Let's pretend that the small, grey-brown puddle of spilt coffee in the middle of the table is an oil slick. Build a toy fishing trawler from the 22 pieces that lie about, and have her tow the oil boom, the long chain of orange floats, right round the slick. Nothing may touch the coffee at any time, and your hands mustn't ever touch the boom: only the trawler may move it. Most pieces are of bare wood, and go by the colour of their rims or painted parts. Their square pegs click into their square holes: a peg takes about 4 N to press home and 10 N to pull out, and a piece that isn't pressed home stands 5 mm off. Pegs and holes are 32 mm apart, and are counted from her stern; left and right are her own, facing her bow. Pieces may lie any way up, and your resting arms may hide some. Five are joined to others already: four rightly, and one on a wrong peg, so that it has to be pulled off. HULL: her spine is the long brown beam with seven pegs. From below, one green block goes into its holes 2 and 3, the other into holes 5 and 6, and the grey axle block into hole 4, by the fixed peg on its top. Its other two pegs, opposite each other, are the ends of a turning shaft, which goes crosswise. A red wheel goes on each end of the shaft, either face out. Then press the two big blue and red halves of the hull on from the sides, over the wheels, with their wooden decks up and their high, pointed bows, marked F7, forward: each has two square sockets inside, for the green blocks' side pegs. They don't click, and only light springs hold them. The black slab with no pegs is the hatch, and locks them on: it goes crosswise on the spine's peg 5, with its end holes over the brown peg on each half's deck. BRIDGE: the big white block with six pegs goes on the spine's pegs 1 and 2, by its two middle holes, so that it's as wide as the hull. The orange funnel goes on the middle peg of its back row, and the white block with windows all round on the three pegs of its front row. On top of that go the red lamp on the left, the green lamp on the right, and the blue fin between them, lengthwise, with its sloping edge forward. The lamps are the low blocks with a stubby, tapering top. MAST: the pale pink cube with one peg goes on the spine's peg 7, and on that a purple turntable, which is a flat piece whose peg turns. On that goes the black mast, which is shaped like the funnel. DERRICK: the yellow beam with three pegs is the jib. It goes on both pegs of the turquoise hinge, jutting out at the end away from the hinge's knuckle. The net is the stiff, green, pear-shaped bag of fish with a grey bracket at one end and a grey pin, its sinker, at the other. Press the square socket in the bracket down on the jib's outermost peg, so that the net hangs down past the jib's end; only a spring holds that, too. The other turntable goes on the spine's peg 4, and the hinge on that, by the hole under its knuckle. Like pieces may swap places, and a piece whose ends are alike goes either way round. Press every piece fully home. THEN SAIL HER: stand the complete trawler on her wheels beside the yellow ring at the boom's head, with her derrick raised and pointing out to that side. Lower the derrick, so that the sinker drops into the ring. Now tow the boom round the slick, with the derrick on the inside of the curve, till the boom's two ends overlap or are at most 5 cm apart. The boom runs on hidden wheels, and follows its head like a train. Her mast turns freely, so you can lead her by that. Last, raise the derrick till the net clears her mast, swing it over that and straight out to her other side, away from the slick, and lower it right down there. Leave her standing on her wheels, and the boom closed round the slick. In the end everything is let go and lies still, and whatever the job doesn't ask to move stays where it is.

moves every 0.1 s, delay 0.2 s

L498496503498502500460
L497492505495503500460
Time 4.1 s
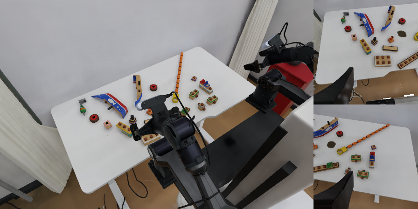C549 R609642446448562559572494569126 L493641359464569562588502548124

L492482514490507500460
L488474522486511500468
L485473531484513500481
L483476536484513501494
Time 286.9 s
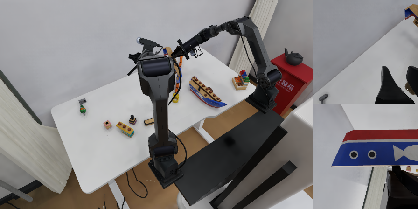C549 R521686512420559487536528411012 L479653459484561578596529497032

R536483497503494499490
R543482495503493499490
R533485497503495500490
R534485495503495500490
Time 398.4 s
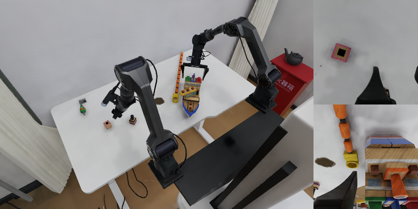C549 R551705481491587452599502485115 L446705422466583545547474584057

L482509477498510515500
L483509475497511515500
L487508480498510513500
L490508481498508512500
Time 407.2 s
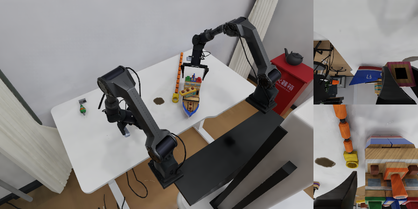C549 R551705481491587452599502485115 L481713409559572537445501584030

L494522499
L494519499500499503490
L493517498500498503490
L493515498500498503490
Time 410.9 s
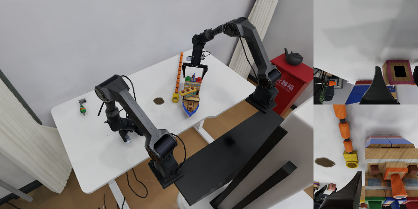C549 R552704481491587452599502485091 L480728409558572539443500582051

R495502510513492499475 L491468490
R492506511514492500490 L501464492502504500500
R491508513515492501500 L509460493503505501500
R490509514516491502500 L513456494504505502500
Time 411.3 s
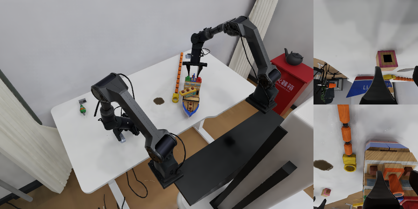C549 R552703483496592461600501493044 L474720407555573540444497583051

R488510514516491502500 L516456492504506502500
R487510513516490502500 L519456490504506503500
R488509512515490502500 L520458490504506503500
R486510511515489502500 L522458488504508504500
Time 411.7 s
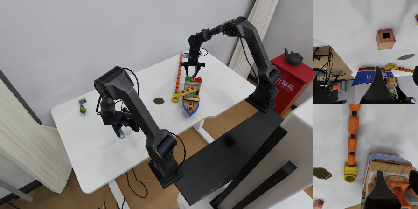C549 R549706487498596473600502501043 L476709405554574540447492585051

R485510511515488503500 L524458487504510504500
R485510510514489503500 L523462487504511504500
R482510510515487504500 L510473495503514504500
R478510510516485504500 L497482503502517505500
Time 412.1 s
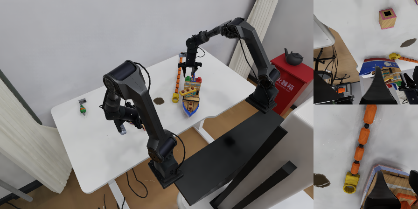C549 R545709492498599490599503515043 L481694401552576540455484588051

R473509509517482506500 L489492508501516504500
R469507507518481507500 L486497511500513504500
R466505505517480507500 L492500506500508501500
R465504502517479508500 L499500502499504499500
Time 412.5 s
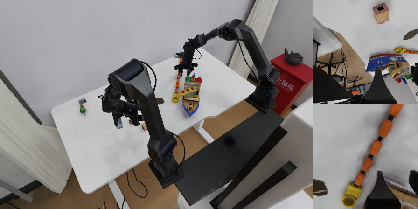C549 R540711495495600504596504528043 L480689401552578535468480593051

R463502498516479508500 L503499500499503498500
R461500496515478509500 L503499500
R460498491514478510500 L503499500
R459497488513478510500 L504499500
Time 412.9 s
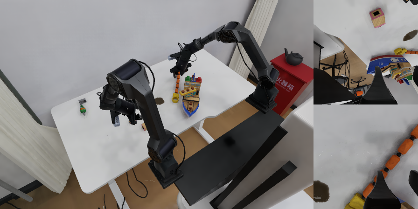C549 R528712497483596521586504551043 L478689403553579532473479594051

R458496483513477510500 L503499500
R458496479512476511500 L502499500
R458495474511476511500
R459495471509476511500
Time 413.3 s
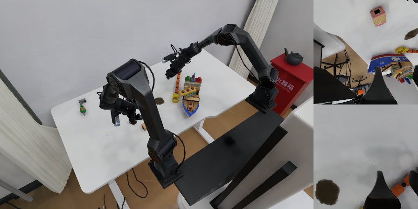C549 R517712494470591528574504568043 L478689403554578531474480595051

R472497478506484508500
R473496475506483508500
R471495471506482509500
R476496474504485508500
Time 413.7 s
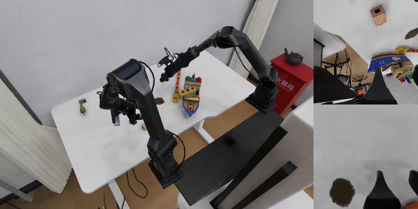C549 R505710487453584528554502584043 L478689403554578531475480595051

R475495469504484508500
R474495465504482509500
R478496469503484508500
R478495464503482508500
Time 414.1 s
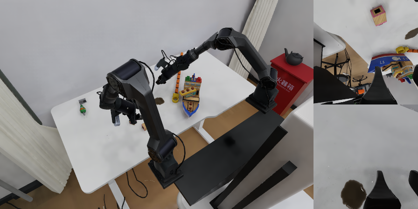C549 R498709480443579523540502591043 L478689403554578531475480595051

R478494460503481509500
R481495463502483508500
R482495459502482508500
R483495456502481508500
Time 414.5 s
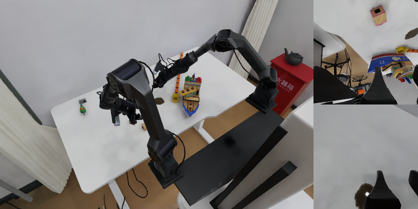C549 R491707471434573516524501597043 L478689403554578531475480595051

R485495459502482507500
R486494456501481508500
R488494453501480508500
R490495456500482508500
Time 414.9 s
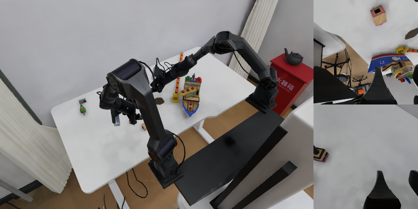C549 R486706460427568505507500600043 L478689403554578531475480595051

R492495452499482507500
R493495450499481507500
R495495453499482507500
R497495450498481507500
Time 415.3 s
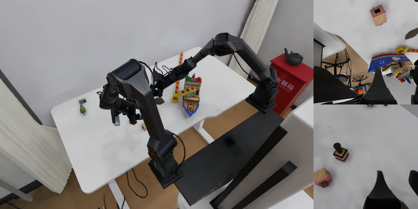C549 R483704448423563492489499599043 L478689403554578531475480595051

R500495449498480507500
R501495451498482507500
R504499450497481506500
R505503448497480506500
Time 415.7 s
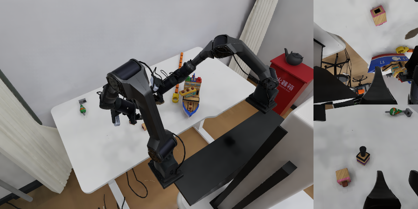C549 R481703435422558477471498596043 L478689403554578531475480595051

R506504451497481506500
R505513459497484505500
R503517469498488505500
R501518477498491504500
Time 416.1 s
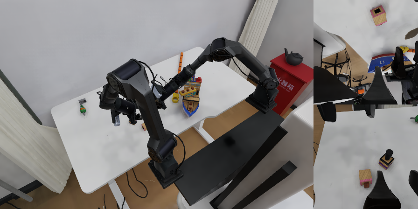C549 R483705422425554462455499589043 L478689403554578531475480595051

R501515481498493504500
R500510483498494504500
R499505485498495504500
R498503488498497504500
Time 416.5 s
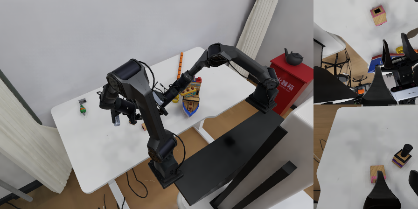C549 R485713417428553456447499585043 L478689403554578531475480595051

R498502490498498504500
R498502492498498503500
R498502492497498503500
R497502493497498503500
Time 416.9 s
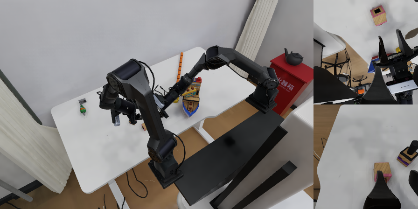C549 R485716415428553455446498584043 L478689403554578531475480595051

R498502493497498503500
R498499494498499503500
R498496494498499503500
R498494494498499503500
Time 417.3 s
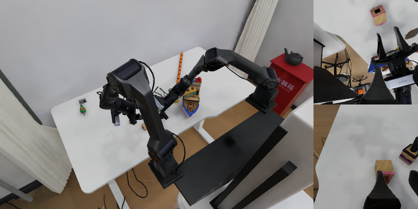C549 R485719415428552454445499584043 L478689403554578531475480595051

R498494494498499503500
R498494494498499503500
R498494494498499503500
R498495494498499502500
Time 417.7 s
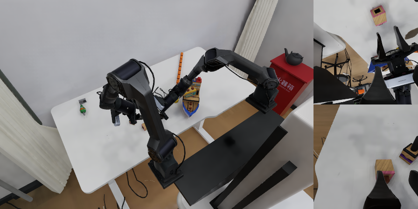C549 R485719415428552454445498584043 L478689403554578531475480595051

R499497495
R500498497
R500500499
hold
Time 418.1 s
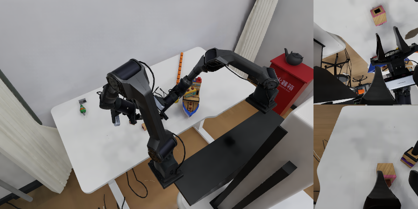C549 R484718413428550453444498583043 L478689403554578531475480595051

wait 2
R497506498
R495512495
R493516493
R493517493
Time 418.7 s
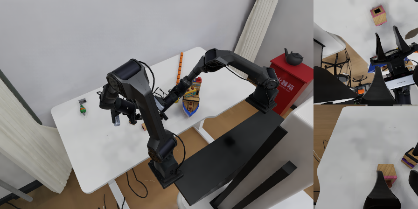C549 R484719413427550452444498583043 L478689403554578531475480595051

R493515494
R494513497
R495512498
R496511500
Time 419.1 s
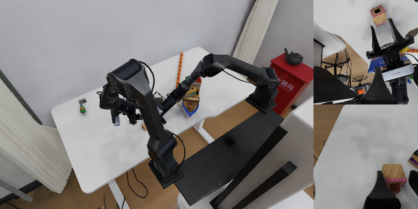C549 R482723410427548451443498582043 L478689403554578531475480595051

R496510500
R496510500
R496510500
R498508501
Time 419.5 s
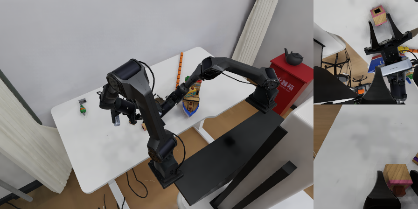C549 R480726409427548451443498582043 L478689403554578531475480595051

R499506502
R500504502
R500503502
R500503502501501499460
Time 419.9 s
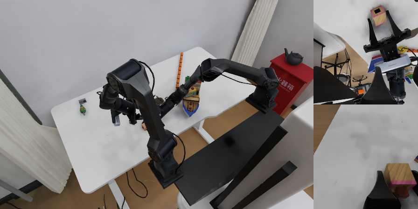C549 R480728408427548451444499583043 L478689403554578531475480595051

R500503502501501499460
R500502502501501499470
R500502502501501499470
R500502502501501499470
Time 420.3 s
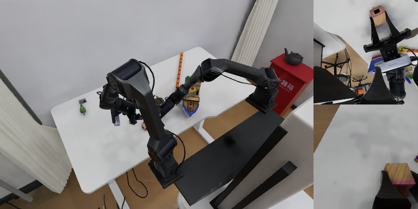C549 R479728408427549452444498583031 L478689403554578531475480595051

R500502501
R501502501
R501502501
R501502501
R501502501
R501501501
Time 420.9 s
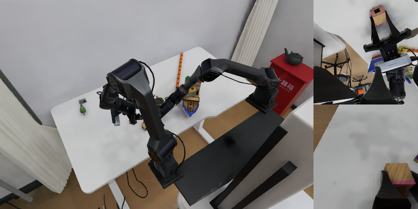C549 R479728409427549452445498583031 L478689403555578531475480595051

hold
R501501501
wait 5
R501492501
R501483500
R501475503507500500490
R499468505513500500490
R498470506519499500490
R498476505522498500490
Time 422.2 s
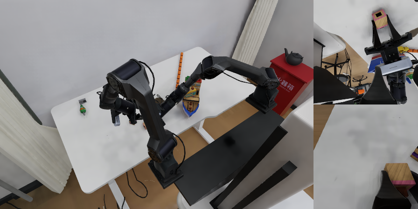C549 R481726411429555457446496584031 L478689403555578531475480595051

R502483506523498498490
R506486507523497497490
R509486509522497496490
R510484509522496495490
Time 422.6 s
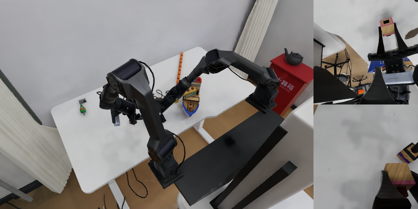C549 R483721415432567472444477580031 L478689403555578531475480595051

R513482508522496494490
R515482508522495493490
R518481508521494492490
R520481508521494491490
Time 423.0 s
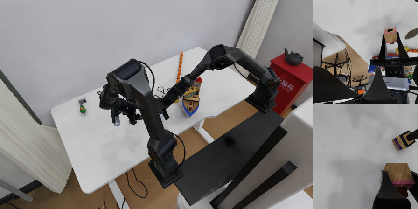C549 R488718420440579489439463570031 L478689403555578531475480595051

R523479508520493490490
R526479508519493489490
R529478507517493488490
R531477507517493487490
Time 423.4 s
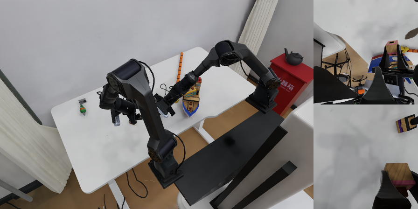C549 R497713424451587507430456556031 L478689403555578531475480595051

R533476507516492486490
R534476506515492485490
R522482503510494490490
R522482502509494490490
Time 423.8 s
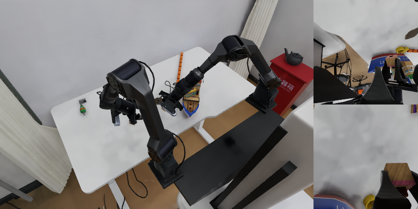C549 R509707428465591522419459542031 L478689403555578531475480595051

R526480502509494489490
R522482501508494491490
R525481501507494489490
R528480501507494488490
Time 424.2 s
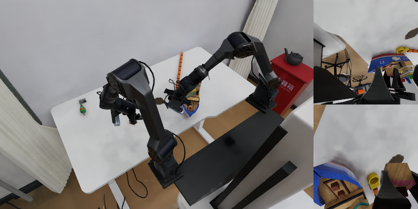C549 R519701431477592532411467532031 L478689403555578531475480595051

R524482500506494489490
R527482501507494488490
R530481501507493487490
R526483500505494489490
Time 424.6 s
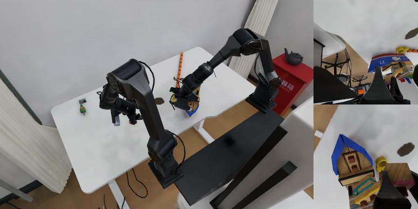C549 R527697432488592538406477526031 L478689403555578531475480595051

R528494501505494487490
R531504501506493485490
R522518500504494489490
R510525498502496495490
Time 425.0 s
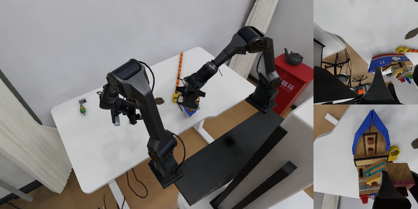C549 R539692434502589546402492519031 L478689403555578531475480595051

R500528497
R494525496499498502490
R492521496499497503490
R491516496499497503490
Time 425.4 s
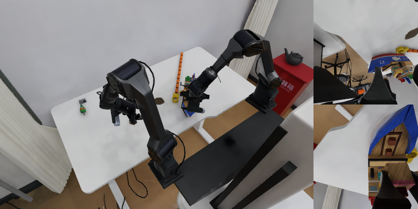C549 R546698435510587549401502517031 L478689403555578531475480595051

R491514497498497503490
R492512496498498503490
R492512496498498503490
R492512497499498503490
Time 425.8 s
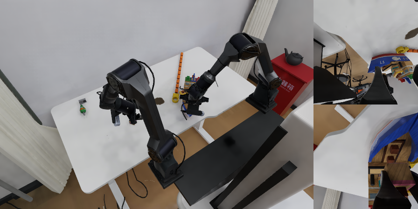C549 R546704434510587549401502516031 L478689403555578531475480595051

R492511497499498503490
R491511497499498503490
R491508497498497503490
R491505497498497503490
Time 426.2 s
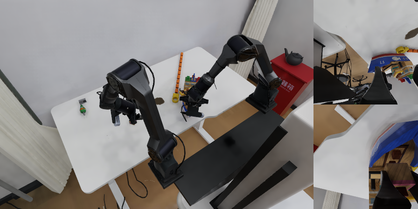C549 R546707434510586549401502517031 L478689403555578531475480595051

R490503497498498504490
R491502497499498503490
R491502497499498503490
R492502497499498503490
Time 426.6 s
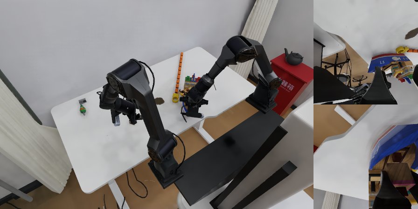C549 R546708434510587549401502516031 L478689403555578531475480595051

R492502497499498503490
R494501498
R496500498
R498500499
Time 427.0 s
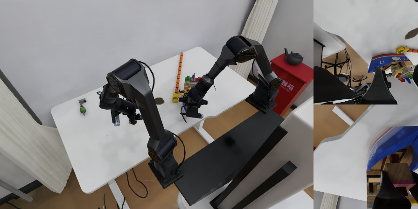C549 R545709434508587549401500515031 L478689403555578531475480595051

hold
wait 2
R499503499
R499506499
R498507499
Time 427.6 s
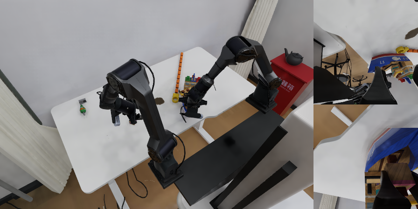C549 R544709434507587549401499514031 L478689403555578531475480595051

R499505499
R499502499
R500501500
hold
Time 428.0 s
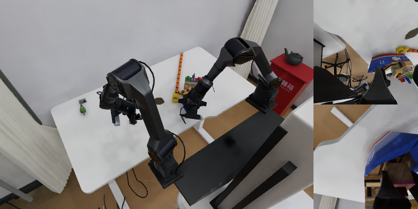C549 R544711434507587549401499514031 L478689403555578531475480595051

R500502500
R500502500
R500503501
R499504502
R499503502
R499502501
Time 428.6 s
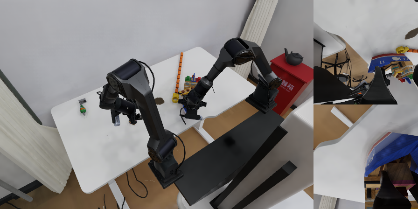C549 R544711434507587549401500514031 L478689403555578531475480595051

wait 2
R499503501
R499506500
R499506500
R500507499
